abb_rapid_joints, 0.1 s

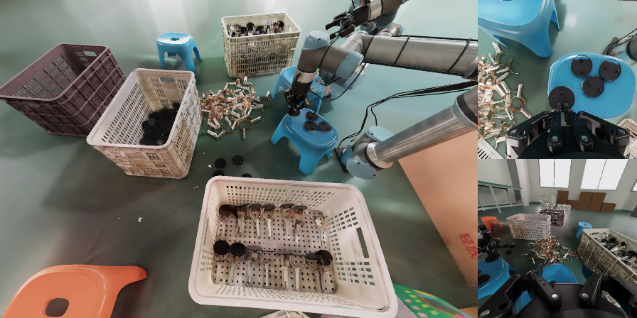R joints 130 -162 135 -111 -128 -155, 150 -224 423, 85 -11 -52, -9 -99 6, 87. L joints 48 -103 114 -101 -90 -79, 376 143 252, 0 0 -100, -60 80 0, 9. Camera 679 757 837, -4 -52 -85, -100 7 0
T_ROB_R: MoveAbsJ [129.5,-162.5,135.2,-111.4,-128.5,-155.1], vmax, fine, tool0;
T_ROB_R: g_MoveTo 87.3;
T_ROB_L: MoveAbsJ [47.7,-103.5,114.0,-100.6,-90.1,-79.1], vmax, fine, tool0;
T_ROB_L: g_MoveTo 8.9;

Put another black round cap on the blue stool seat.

T_ROB_L: MoveAbsJ [42.1,-107.2,120.5,-103.5,-90.1,-84.7], vmax, fine, tool0;
T_ROB_L: g_MoveTo 0.3;
